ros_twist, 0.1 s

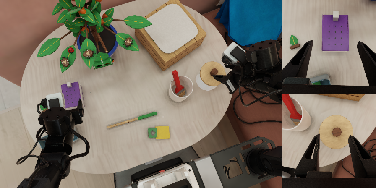R 304 -263 162, 52 24 -82, 41 -91 0, 43. L 379 225 102, 72 -11 -69, -15 -99 1, 76. Camera 165 54 910, 21 -7 -98, -34 -94 0

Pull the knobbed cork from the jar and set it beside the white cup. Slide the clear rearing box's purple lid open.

right_twist: {linear: {x: -0.004, y: 0.008, z: -0.005}, angular: {x: 0.00, y: 0.00, z: 0.00}}
right_gripper: {position: 0.044}
left_twist: {linear: {x: -0.002, y: -0.005, z: 0.000}, angular: {x: 0.00, y: 0.00, z: 0.00}}
left_gripper: {position: 0.076}
